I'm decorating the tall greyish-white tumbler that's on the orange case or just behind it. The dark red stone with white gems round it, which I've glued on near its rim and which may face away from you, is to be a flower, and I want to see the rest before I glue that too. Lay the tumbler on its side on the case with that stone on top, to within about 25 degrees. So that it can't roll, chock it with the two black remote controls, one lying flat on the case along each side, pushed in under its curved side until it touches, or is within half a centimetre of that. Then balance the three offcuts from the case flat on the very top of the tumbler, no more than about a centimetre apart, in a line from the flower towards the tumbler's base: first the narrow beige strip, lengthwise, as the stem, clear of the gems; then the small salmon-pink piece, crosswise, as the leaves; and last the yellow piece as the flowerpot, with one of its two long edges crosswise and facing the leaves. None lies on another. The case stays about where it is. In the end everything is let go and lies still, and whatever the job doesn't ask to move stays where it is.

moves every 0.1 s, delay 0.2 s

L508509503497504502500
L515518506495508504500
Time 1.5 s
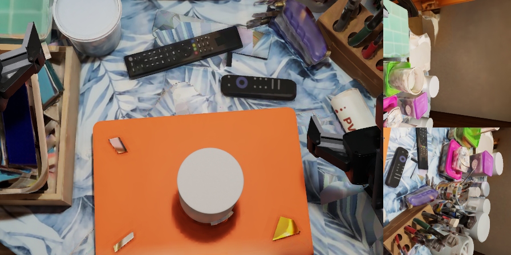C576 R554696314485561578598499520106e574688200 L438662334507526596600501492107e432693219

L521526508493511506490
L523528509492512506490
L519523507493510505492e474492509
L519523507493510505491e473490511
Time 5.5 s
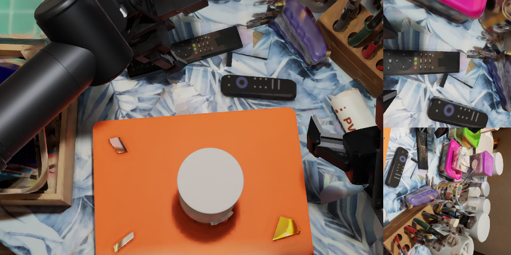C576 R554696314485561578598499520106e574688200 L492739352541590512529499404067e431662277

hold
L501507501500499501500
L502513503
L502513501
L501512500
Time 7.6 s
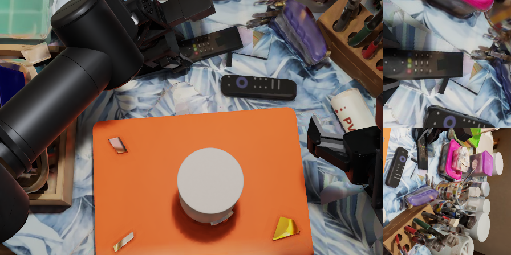C576 R554696314485561578598499520106e574688200 L495748354540591513531500405044e439664277

hold
hold
hold
L499489499500502500490
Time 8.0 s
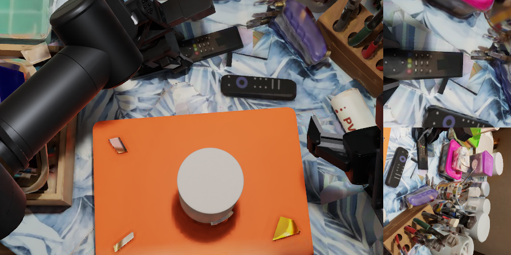C576 R554696314485561578598499520106e574688200 L495748354541590513531500405044e437663278

L499478498500503500490
L498466486500506500490
L497461472500508500490
L495469467501506499490
L497478467501503499490
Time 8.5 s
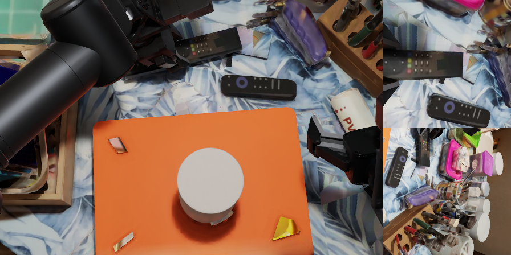C576 R554696314485561578598499520106e574688200 L492737348540591509525499403044e428661277

L496484467
L497486467500500499490
L495488466500497499490
L495489465500496499490
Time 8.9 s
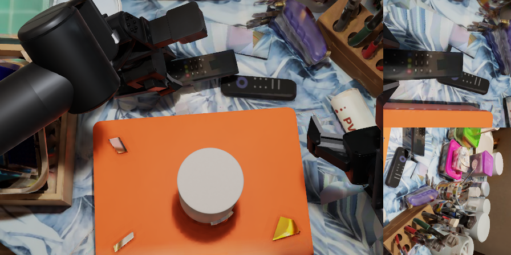C576 R554696314485561578598499520106e574688200 L490730335541591509523500403044e415662271

L496490465500494499490
L496491465500492499490
L496493464500492499490
L496495464500490499490
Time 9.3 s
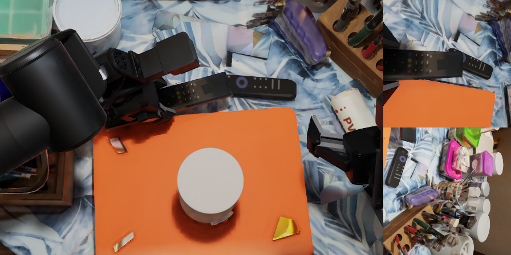C576 R554696314485561578598499520106e574688200 L487727321539591513532500405044e409666263

L495497465500487499490
L497497468500488498490
L500499473500490498490
L499501479500490498490
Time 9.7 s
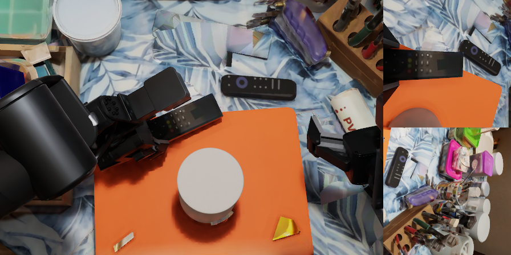C576 R554696314485561578598499520106e574688200 L484726307536591520547501412044e408674252

L495501486500491499490
L495502489500492500490
L497502491500494500490
L497503493499495499490
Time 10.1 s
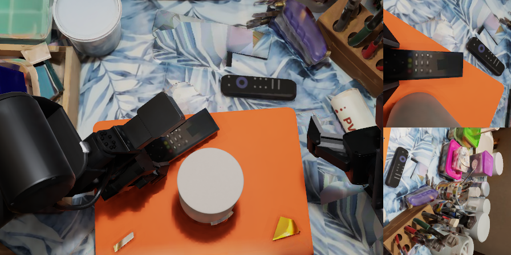C576 R554696314485561578598499520106e574688200 L484726300535591525557501418045e407678245

L499504495499495499490
L500505495500496500490e497500495
L500505495500496500490e495498496
L498506495500495500490
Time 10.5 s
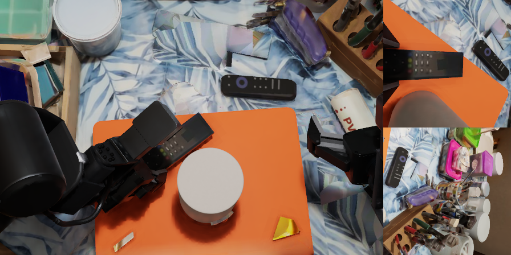C576 R554696314485561578598499520106e574688200 L483728298533591526562500422045e407679242

L499504497500497499490
L501501498e495496501
Le496496504
hold
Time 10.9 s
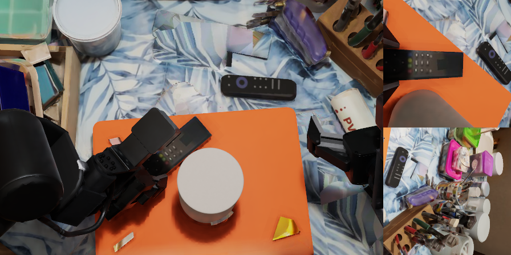C576 R554696314485561578598499520106e574688200 L483729296533590528565500424044e406679240

hold
hold
L499503501
L499506501
L500508500499501501490
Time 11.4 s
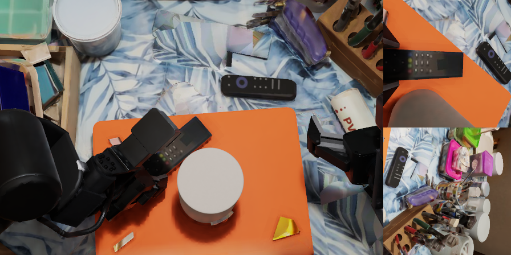C576 R554696314485561578598499520106e574688200 L483730296533590528565500424044e404678241

L500506500e489488511
L501505501e487485511
L497507502
L500505499
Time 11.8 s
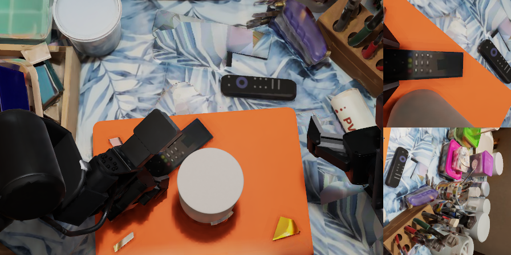C576 R554696314485561578598499520106e574688200 L483732297532591527565500424044e403676243

L500502499500500500514
L500501499500500500509e496496501
L500501499500500499507e496496501
hold
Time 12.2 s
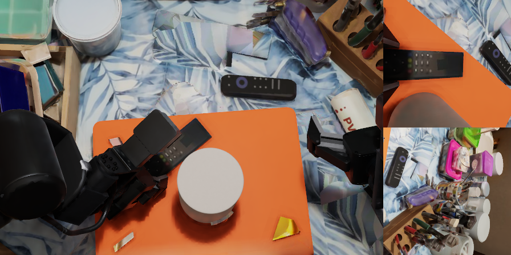C576 R554696314485561578598499520106e574688200 L483733296532591527565500424052e401674244

hold
hold
hold
hold
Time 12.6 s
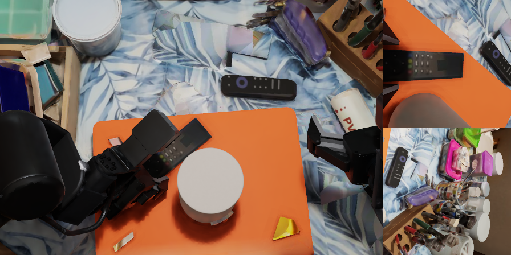C576 R554696314485561578598499520106e576687199 L483734296533590527565499424053e400673244

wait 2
R496501496502495501500 L498489499
R491503492503491502500 L496477497
R490508486503489502500 L490469500
R488509484504487503500e534471468 L485467501e482479508
R491510485502489502500e532473476 L485472502e480475510
R493511485502490501500 L482473504
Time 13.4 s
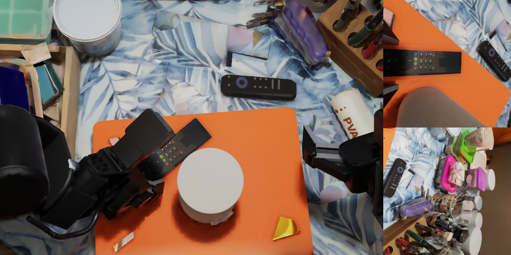C576 R548696311469553579594502535106e583681191 L480723294534591526565498424053e397670245

R488507486504489503500 L480472501
R488510484503489503500 L478471504
R487510484503490504500 L478471504e478468501
R485510483504489504500 L476470503e477463499
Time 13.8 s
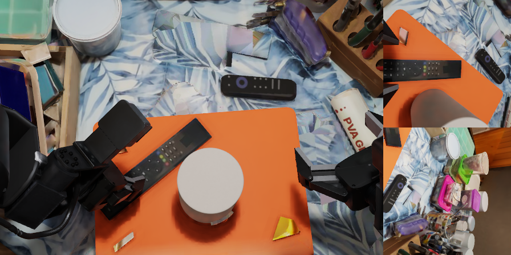C576 R544698306456547576587502549106e591672183 L472713294533591526564498424053e389660246

R485510483503490504500 L476472503
R483511481504490505500 L477472503
R480510480505490506500 L476471503
R481512480504491506500 L476472504
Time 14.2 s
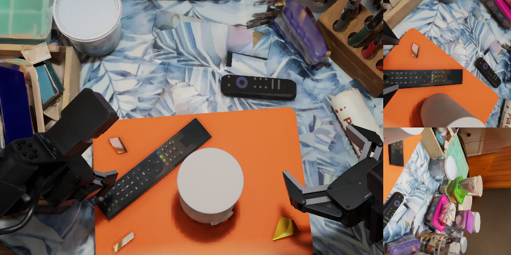C576 R537700300442537572578503562106e594667178 L464702294533591526564498423053e381648244

R477511480506493506500 L479477503e487472491
R474511478507493507500 L482480503e489473491
R474511477506494508500 L484483503
R474511480506497507500 L492490502
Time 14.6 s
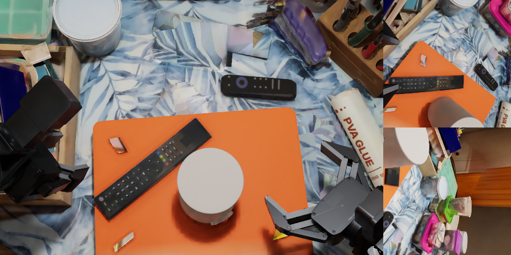C576 R528703292430525568570503571106e592666176 L455693294533591526564499424053e376639240

R474510483506500507500 L497496502
R476508487506501506500
R481507490505500505500
R487504493503500504500e498505504 Le499493500
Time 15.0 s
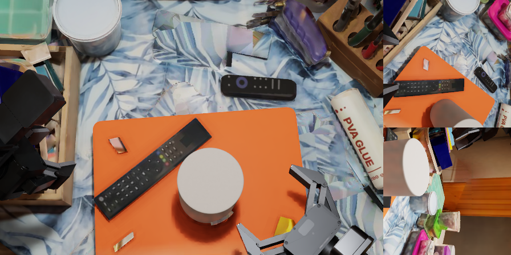C576 R518706285428512568569502573106e587668175 L453690295533591527565499424053e375635239

R489503497503501503500e500505505 Le498492500
R488502498503501502500
R489502499502501502500
R492501500502502502500
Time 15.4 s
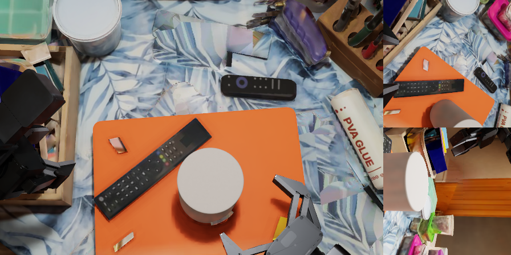C576 R514708283428506569569502572106e584670175 L453690295533591527565499424053e374634238

R493501501502502501500e502505506
R493501501502501501500e505504508
R492501499502500501500
R493501500502501501500
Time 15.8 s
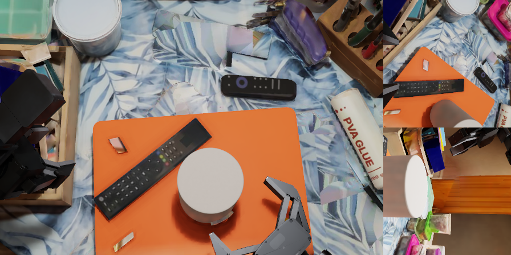C576 R511708284430502571571501570106e583672176 L453690295533590527565499424053e374634239

R495500500
R498500501e503502504 Le499495500
Re504501504 Le499495501
hold
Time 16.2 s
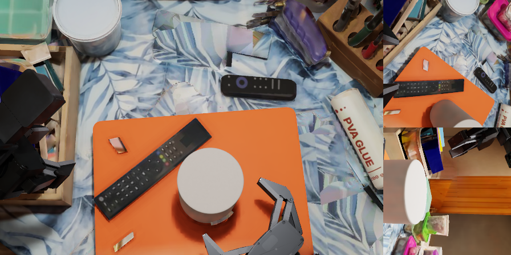C576 R509708284430501572572501570106e582673178 L453690295533590527565499424053e374633239

hold
hold
R495500505
R489500511
R492500509
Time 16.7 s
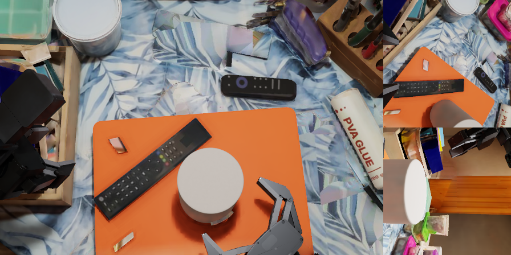C576 R508708284430500571571501570106e583673179 L453690295533590527565499424053e374632238

R493499508e503506510
R492501509e504507512
R490500509
R494500505
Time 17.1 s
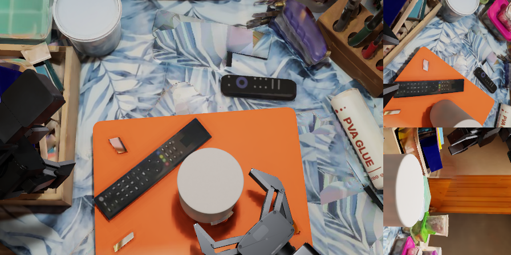C576 R505708288430500572572501570106e582676181 L453690295533590527565499424053e374632238

R495500504
R495501505
R495500506e504504509
R495500505e505504510
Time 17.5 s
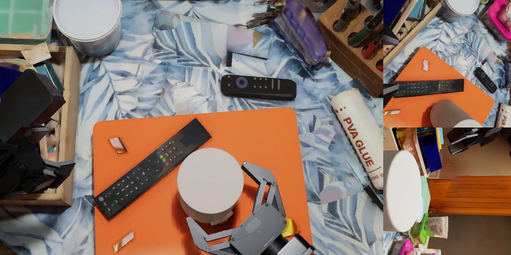C576 R503708290430500571571501570106e582677184 L453690295533590527565499424053e374632238

R495501504
R495501504
R498501502500500500466
R499500501500500500466
